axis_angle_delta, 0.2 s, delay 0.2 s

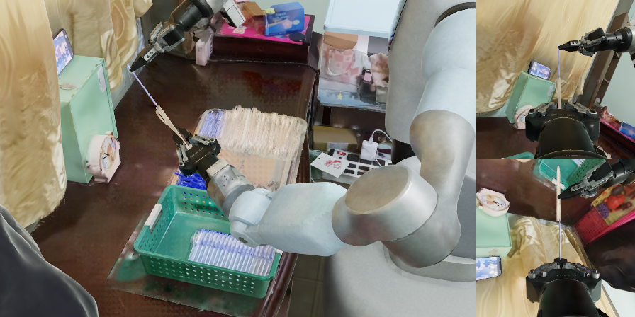R 598 162 374, 56 66 -50, -58 74 33, 2. L 522 168 240, 73 -68 4, -65 -66 38, 9. Camera 183 1083 954, 17 -76 -63, -98 -22 0

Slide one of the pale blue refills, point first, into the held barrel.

right position: -0.2 -0.2 -0.5; rotation: -0.72 0.03 -0.69 0.4; gripper: 0.0
left position: 0.0 0.0 0.0; gripper: 0.0
